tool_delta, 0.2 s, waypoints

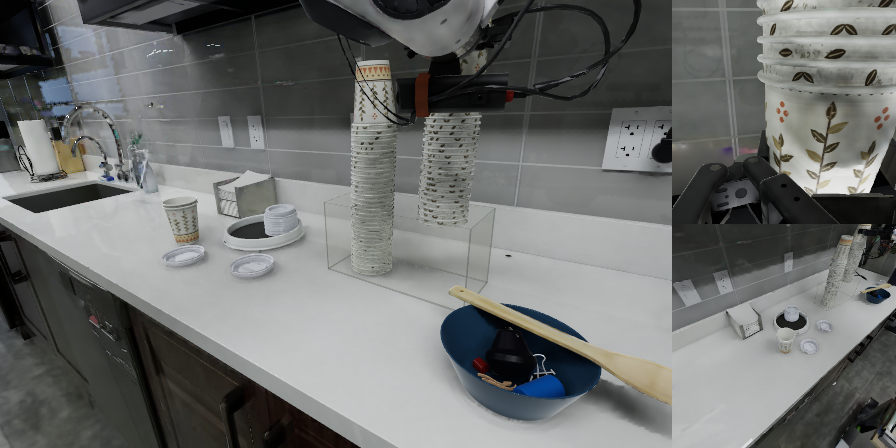R 205 -68 614, 43 6 90, -90 -2 43, 72. Camera 358, -2 34 94, 100 5 0

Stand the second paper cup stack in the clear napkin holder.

R544505498498499498472
